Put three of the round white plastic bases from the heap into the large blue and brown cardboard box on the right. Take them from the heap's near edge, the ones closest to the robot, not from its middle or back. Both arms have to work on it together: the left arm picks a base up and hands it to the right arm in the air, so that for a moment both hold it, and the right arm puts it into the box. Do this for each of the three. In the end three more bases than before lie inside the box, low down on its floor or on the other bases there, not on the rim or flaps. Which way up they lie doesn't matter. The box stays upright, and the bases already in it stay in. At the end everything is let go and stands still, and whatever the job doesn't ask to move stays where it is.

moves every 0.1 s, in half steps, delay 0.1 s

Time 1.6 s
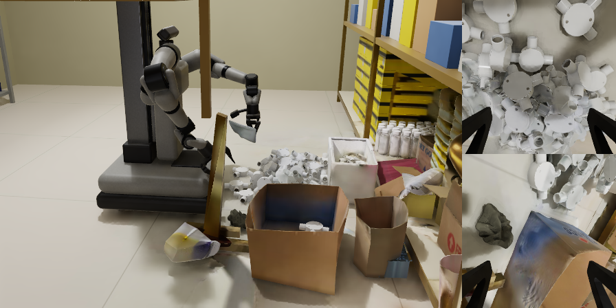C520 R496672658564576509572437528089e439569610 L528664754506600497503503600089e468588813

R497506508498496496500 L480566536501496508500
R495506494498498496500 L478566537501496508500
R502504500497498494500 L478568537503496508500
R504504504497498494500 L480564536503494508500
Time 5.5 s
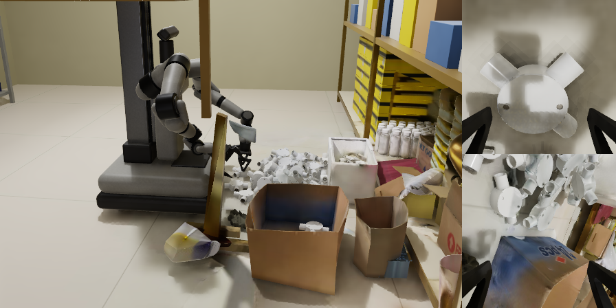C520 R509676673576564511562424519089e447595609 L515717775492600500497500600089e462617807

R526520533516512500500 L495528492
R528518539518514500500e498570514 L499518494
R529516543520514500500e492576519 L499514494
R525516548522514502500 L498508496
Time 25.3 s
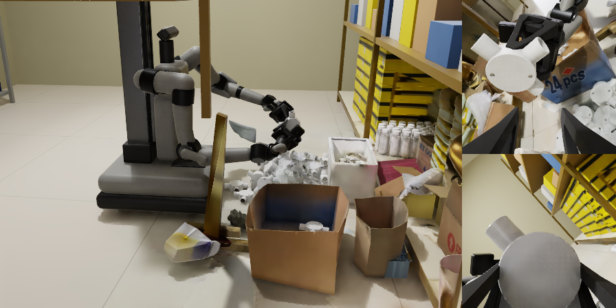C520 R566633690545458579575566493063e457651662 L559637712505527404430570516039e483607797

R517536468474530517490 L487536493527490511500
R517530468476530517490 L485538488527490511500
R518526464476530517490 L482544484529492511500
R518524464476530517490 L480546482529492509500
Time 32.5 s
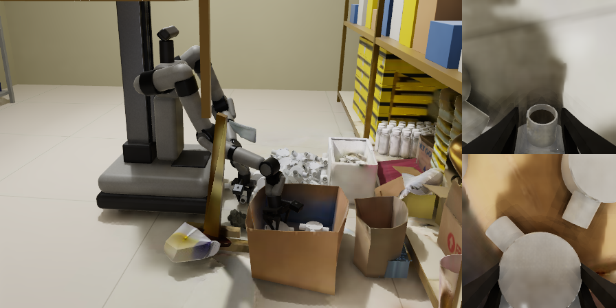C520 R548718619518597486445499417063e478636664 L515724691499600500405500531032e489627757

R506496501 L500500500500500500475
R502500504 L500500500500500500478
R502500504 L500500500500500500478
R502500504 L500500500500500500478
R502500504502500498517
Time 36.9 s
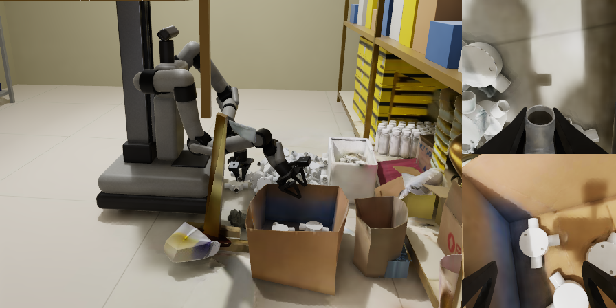C520 R568678620564576489461519410078e468645666 L510696686501600499405501531023e495616761

R497500492 L494500505
R497500492
R497500494
hold
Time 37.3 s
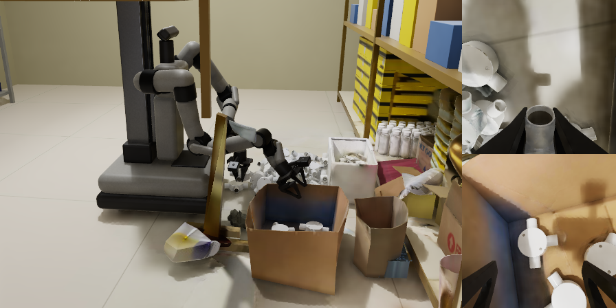C520 R568678620564576488461518410078e468645666 L510696687500600499405500531023e495616761

hold
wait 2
R509486513503496494511 L511494507492500505490
R521472530509492489511 L523488512485498510490
R527464543512490485507 L538482520481496512490
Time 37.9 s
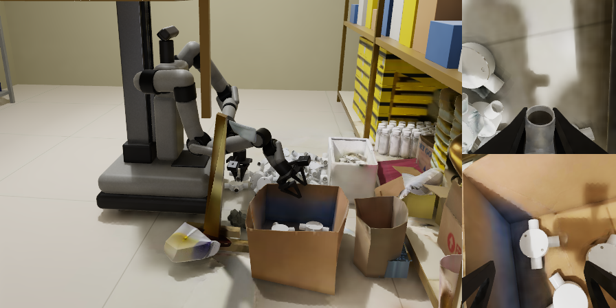C520 R569677621566574490463521409085e468645665 L510695687497600497405498532023e495615763

R527464549514488484500 L537480524479496512490
R528464559516486482500 L531478527475498515490
R525470568518484482500 L535476528475496515490
R524472572522482480500 L540472532475496513490
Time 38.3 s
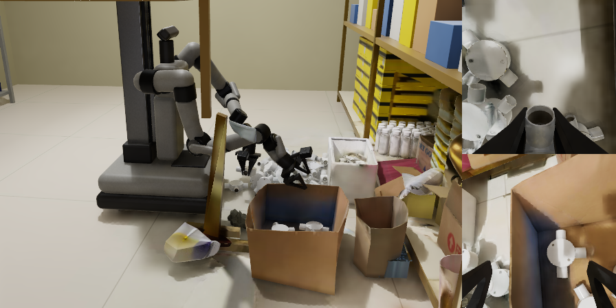C520 R573670629574567502474531408088e468646666 L518690691489597481405495530023e493613775

R524472576524480479500 L537468528471496513490
R522470578526480481500 L539464530469496511490
R520466578526480481500 L540462534471494511490
R516464579528478479500 L540458532469494511490
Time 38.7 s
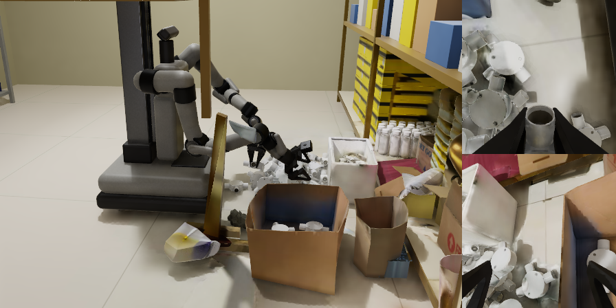C520 R577664642580555522492546412088e466647667 L526682696482590461405493529023e488612786

R513464579528476479500 L541452528467494512490
R507478550519486488500 L524474520481496506490
R505480546517488488500 L524476518483496506490
R504472556522482484500 L532462515475496507490
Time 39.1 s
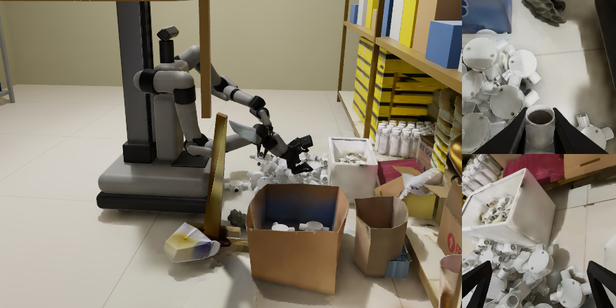C520 R579659654582542539509558419088e465647667 L533673700478580445404493528023e485611792

R503478550519486488500 L536466516478494504490
R503478546519486490500 L539468522480492504490
R500476552523482487500e496502498 L536458514473494507490
R499480548521484488500e496502496 L534464514478494504490
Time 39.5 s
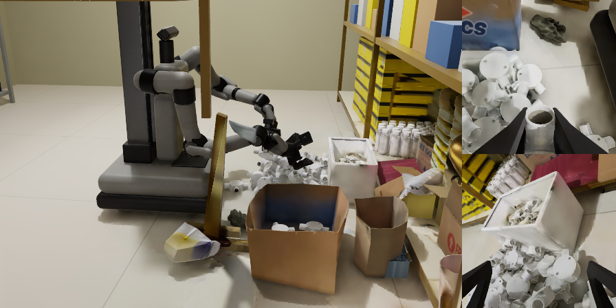C520 R579653663580528553524566429088e464648668 L539665702476569432404493526023e483611794

R497486543517486490500 L536464516478492504490
R493486543519482490500 L539454512472492505490
R494488541517484490500 L538462514476492503490
R494486539517484490500 L537458510476494503490
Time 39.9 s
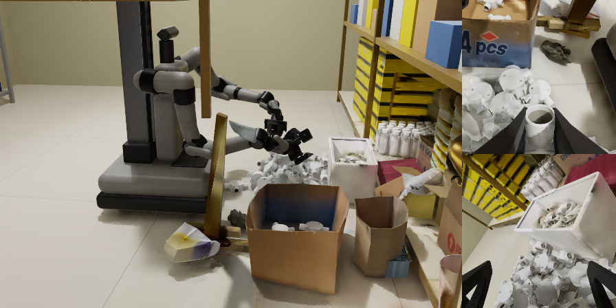C520 R579648673575512565538572442088e464648668 L547656706478557420403494522023e482613795

R491482543519482490500 L537450508470494505490
R490488537515484492500 L539458510476492503490
R490486535517486490500 L535458508476494501490
R488484539521484490500 L539450506470494503490
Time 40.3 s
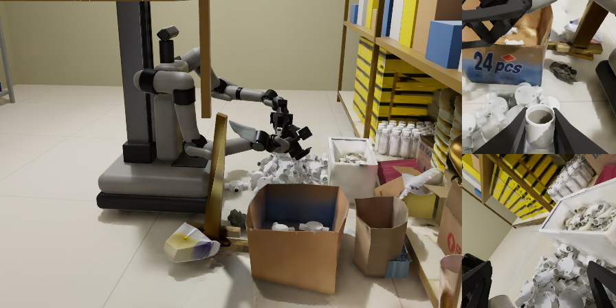C520 R577644680568499574550574456088e463648668 L553646707480542412402495520023e483614794

R490490535515486494500 L535460508476492503490
R489486533515486492500 L535460508476492501490
R488478538519484490500 L537454508472492501490
R491486531515488492500 L533464511478492502490
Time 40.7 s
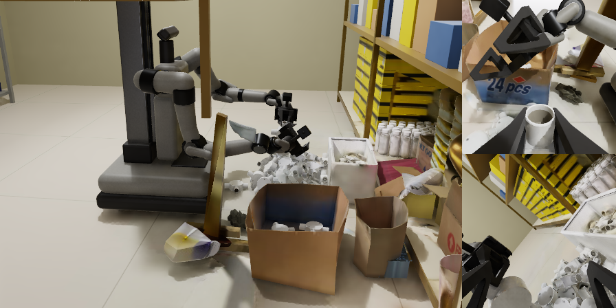C520 R575640687559485579559575470088e463648668 L560637708483526405401497516023e484617792

R492488523513490495500 L527470507482494502490
R492486523513490495500 L525470505480496500490
R493488527513490495500 L527468509480494500490
R496490519510494495500 L519478506486496500490
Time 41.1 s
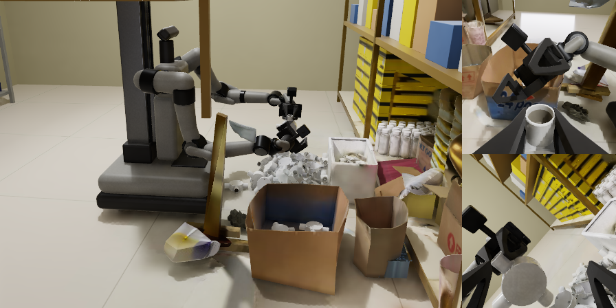C520 R572638692552476582564574481088e463648668 L565631710486513402401497513023e485618789

R498490514508494497500 L517484506490496499490
R498490514508494497500 L517484506490496499490
R500490514508494497500 L515484506490496499490
R499490512508496497500 L513486505490496499490
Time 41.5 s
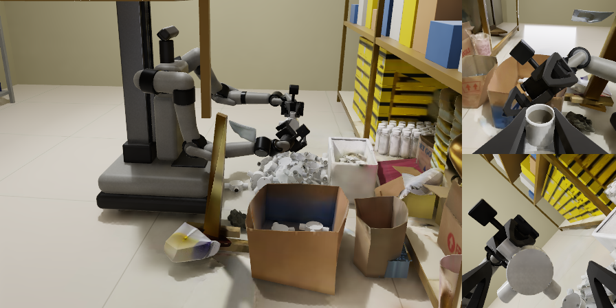C520 R571637695548471583567573487088e463648668 L568627711488506401401498512023e486619787

R499490510506496497500 L513486505492496501490
R499488512506496497500 L513488507492496501490
R501490512506496497500 L513492507494496501490
R503490508506498497500 L511492507494498499490
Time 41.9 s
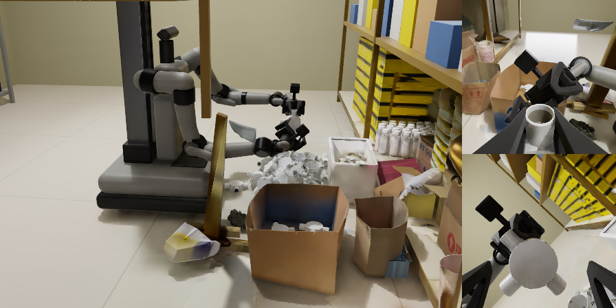C520 R570636696545468583568573491088e463648668 L569625711489502401401498511023e487620786

R503492506 L507496505
R503490506 L506496503
R503492506 L506498503
R505492506 L504498504
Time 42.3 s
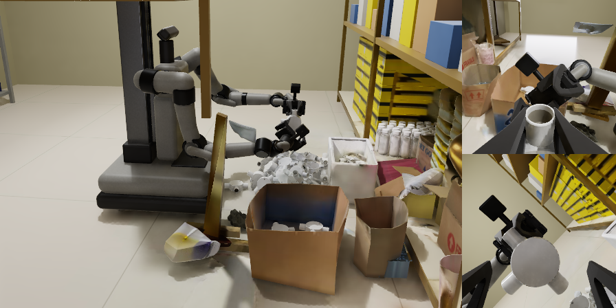C520 R570636697545467583568572492088e463648668 L570625711489500401401497511023e487620785

R504492504 L505498506
R502492504 L505498506
R504492504 L505498506
R504494504 L505496506
R504492504 L504496504
R502492504 L502500502
R502492504
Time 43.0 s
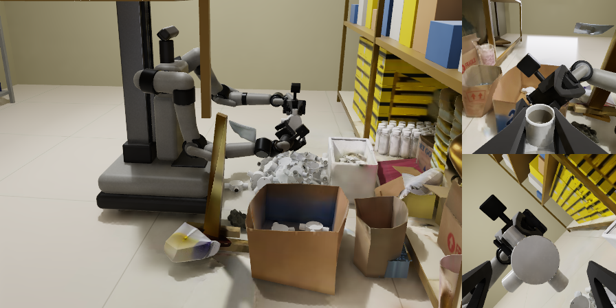C520 R570636697545467583568572492088e463648668 L570624711490500401401498510023e487620785

R504492504
R504494504
R502494504 L501504472
R502492504 L500508442
R504492504 L499508450
R504494504 L496506448
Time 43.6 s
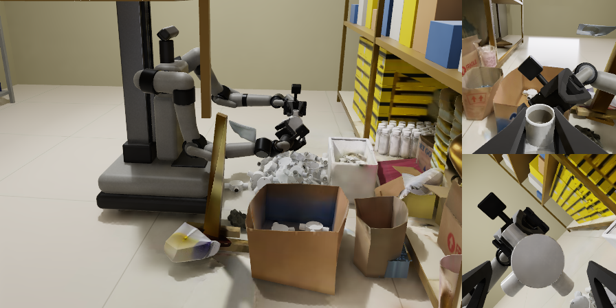C520 R570636697545467583568572492088e463648668 L570625706490498401401498510023e488621783

R502492504 L500502446
R504492504 L498500444
R504492504 L495502450
R502494504 L499500472
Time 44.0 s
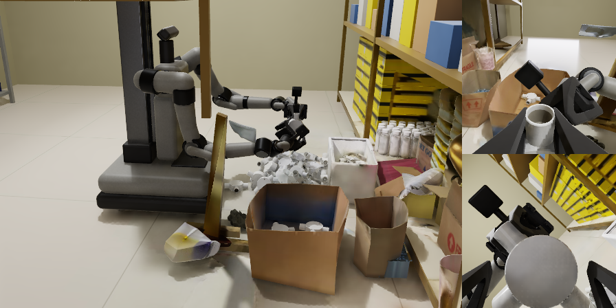C520 R570636697545467583568572492088e463648668 L570625697490498401401498510023e489623779

R502494504 L500500484
R504492504502500500460 L499502490
R504492504502500500460 L499504492
R504492504502500500460 L499502494
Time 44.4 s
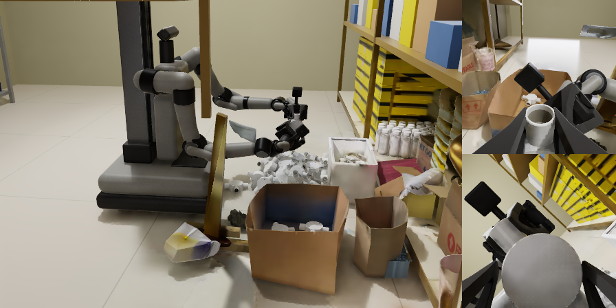C520 R570636697545467583568572492070e463648668 L570625695490498400400498510023e489623778

R503492506502500498460 L499504494
R503492506502500498460 L499504494
R503492506502498500460 L501504494
R503492506 L501504494
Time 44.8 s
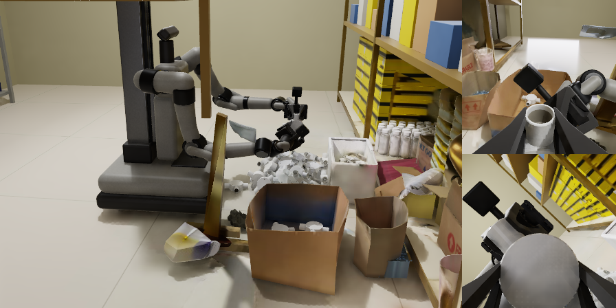C520 R570636696545467583568572492063e463648668 L569625694490498401401499510023e489623778

R503492506 L501504494
R503490506 L499504494
R503490506 L499504494
R502492504 L500504496502498502518
R502492504 L499504494502498502518
R502492504 L500506496502498502516
R502494504 L498506498
R502494504 L498506498
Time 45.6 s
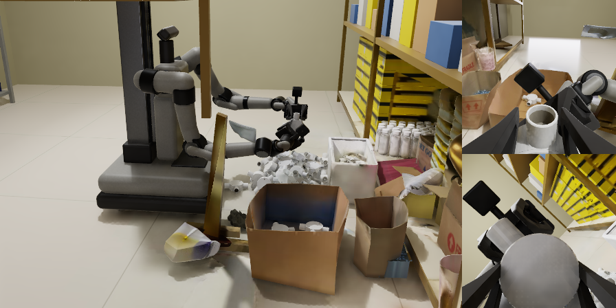C520 R570636697544467583569572492063e463648668 L570625694491498400400498509038e489623778

R502496504 L500506498
R502496504 L500506498
R502496500 L501502510
R502496496 L500498522
R500496482 L505492550
R501496468 L507484570
R509504457494508503490 L506492572506500499511
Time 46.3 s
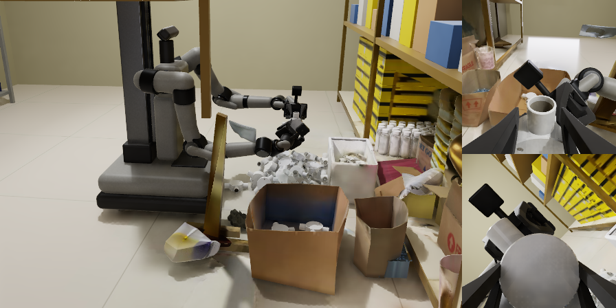C520 R570634696543465583570572494063e464648668 L570624699491499400400498509038e489622781

R515516454485514508490 L496506557514500500511
R521522455479516512490 L488514541522500502507
R527522451475520513490 L486518536526500501500
R531522448473522513490 L481530528532500501500
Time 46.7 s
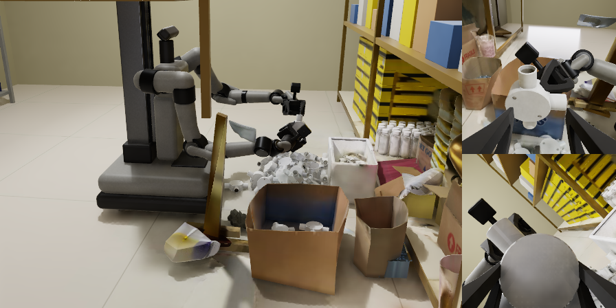C520 R573636689551474582565574483063e464647666 L569625709491509401400496509048e487618787

R531522448473522513490 L478542520536500502500
R530524446473522515490 L471550513539500504500
R530522444473524515490 L471552511540500502500
R530522444473524513490 L467556508542502501500
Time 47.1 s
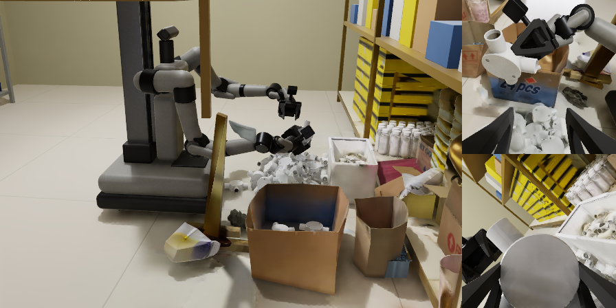C520 R579641680564492577555575463063e466646665 L564633712490532406401492508048e485612794

R530520444475524513490 L464560506542502501500
R528520443477524514490 L464560504540502502500
R524516443479524514490 L462560504538502502500
R516506462487516507490 L476538503524502501500
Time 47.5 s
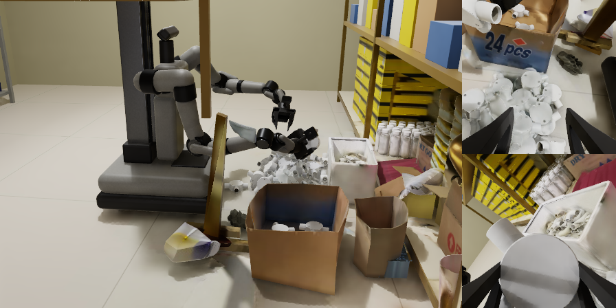C520 R584646670574511566540572443063e468645664 L556646712487557419401488507048e484607797

R514504464489516507490 L476536503524502501500
R517510456485520510490 L470550503532502501500
R516508460487518509490 L470542497526504501500
R512504464489516509490 L472540499524502501500
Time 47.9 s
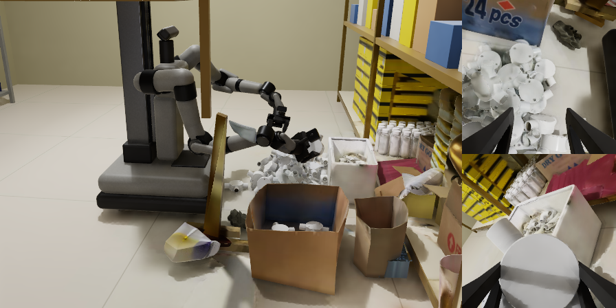C520 R586649662580522556529568432063e470644664 L549656712484571432401484507048e485604797

R512508459487518511490 L468548501530502501500
R510508459489516509490e508494497 L469540495524504501500
R508508459489518509490 L469540495524504501500
R505514453487520511490 L468548501530504501500
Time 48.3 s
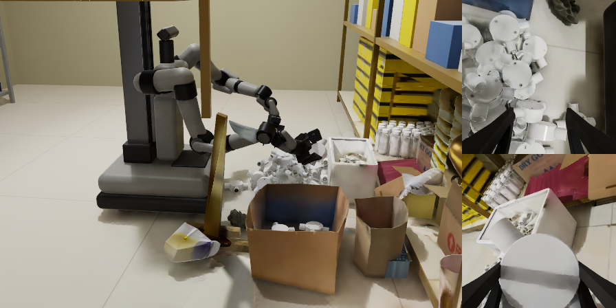C520 R588650655583531546518563425063e471643664 L543665712481582446402481505048e486603795

R501516456487516511490 L470538497524504501500
R499514458489516511490 L467538495523504504500
R499518454487520513490 L466546502530504503500
R497518456489518511490 L470538499524506501500
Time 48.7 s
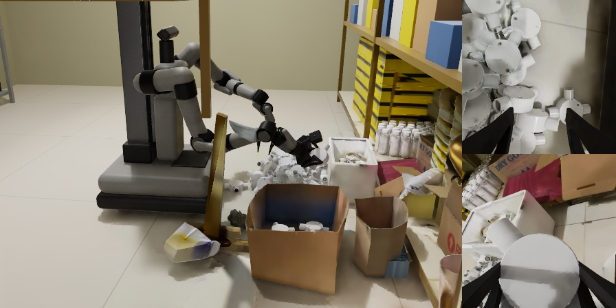C520 R588653647584541534505557418063e472642663 L536674713479591463402479504048e489603791

R494518460489516511490 L468540499524506501500
R491522455488520515490 L467546510532504503500
R492518461491518513490 L470538505525502503500
R486520461491516513490 L467536495523504504500
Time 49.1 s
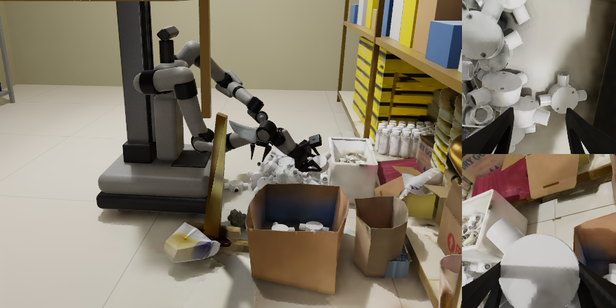C520 R586657638584551520491549413063e473641664 L528684713476595482403476504048e492604785

R479528456488518517490 L467546508530504501500
R482524462491516513490 L468538505525504503500
R478526464492516515490 L466534500523506504500
R469538457488518519490 L469542507528504501500
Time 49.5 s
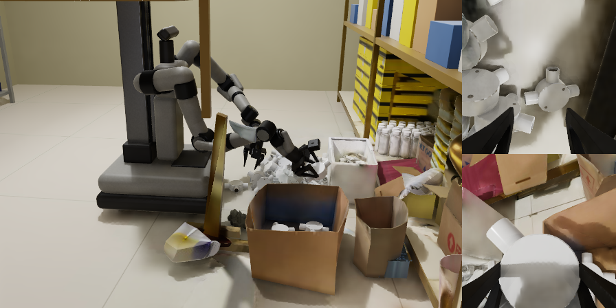C520 R583662631580559509479541411063e473641664 L521692714474597500403474502048e495606777

R476532466492514515490 L472532505520504502500
R473536473494512517490 L472530499516504502500
R462550468490514523490 L473538509522502502500
R467542471492512517490 L473534509518502502500
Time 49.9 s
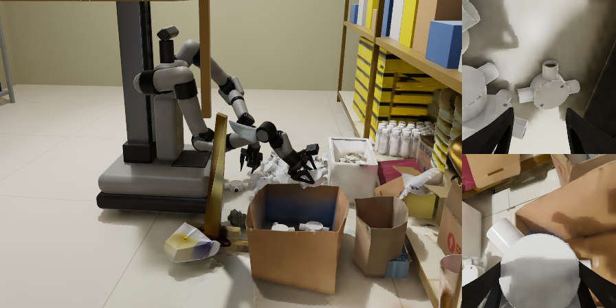C520 R578667624574568498468532411063e473641664 L517698716475596516403474500048e497608770

R465546478494510517490 L476530499510502503500
R459550476492510521490 L480532504512500501500
R457552476492510523490e491506491 L477534509512500501500
R464546484494506519490 L478530502506500501500
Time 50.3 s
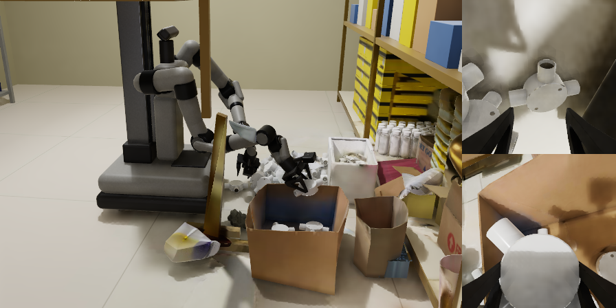C520 R573675621565575490460524412063e472642664 L513705717475593525403474499048e497611764

R468538485494504517490 L490522503
R472532487494502515490 L494518505
R477526488495502513490 L496516504
R476524486495504511490 L496514502
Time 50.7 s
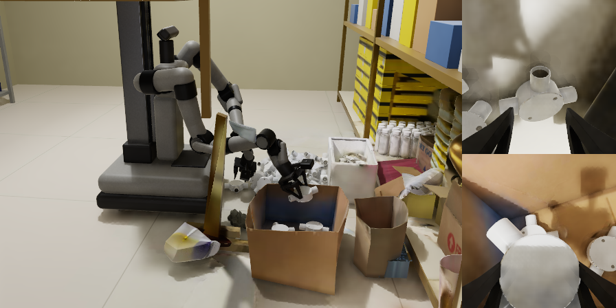C520 R569680620559580489457519412063e471643663 L510708718474593527404473498048e496614762

R478522486493504511490 L498512502
R479522488495502509490 L498512502e501498494
R481520490495502509490 L498512502e501498494
R479520488495502511490 L496510500
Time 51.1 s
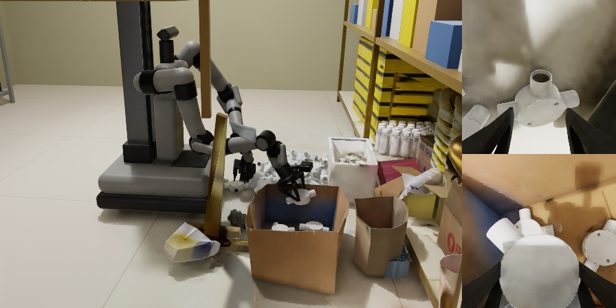C520 R567683619556582487455516412063e471643663 L509711718474593527404474498048e496615762

R483516488495502509490 L502504500
R489510489496502504490
R491506487496502504490
R489506487496502504490
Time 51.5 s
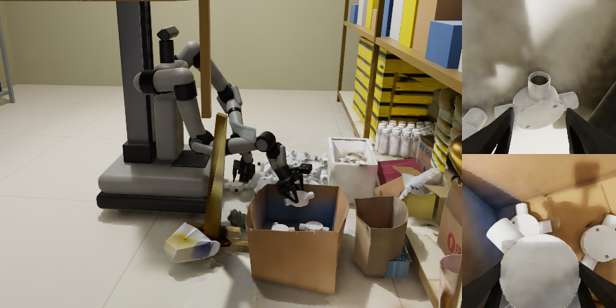C520 R565685620554583487455515412063e470643663 L509711718474593527404473498048e496615761

R491506487
R491504487
R491504487
R491504487
R491504487
R491504487
R493504491
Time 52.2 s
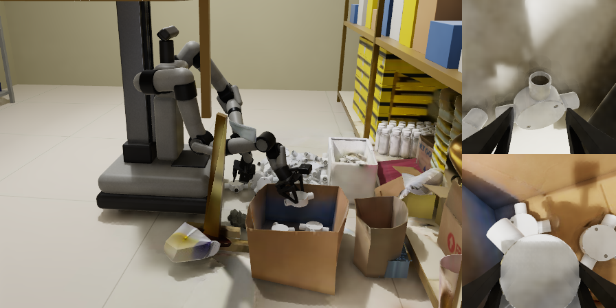C520 R565685619553583486455514412063e470643663 L509712718474593527404473498048e496615761

R495504494
R496502496
R496502496
R496504496
R496504496
R498502496
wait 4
R482522498497500510490 L496516502500502500500
R466544500496500519490 L492530501500506500500
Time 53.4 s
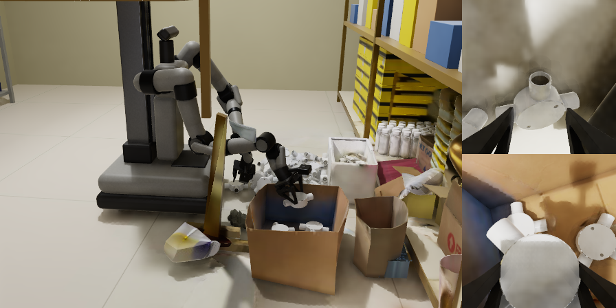C520 R564686618552584485454512412063e470643663 L510712718474593527404474498048e496615761

R452558505497498525490 L484538504
R449560510499496526490 L480540504
R451556509499496524490 L485536506
R457552511501496524490 L488530505
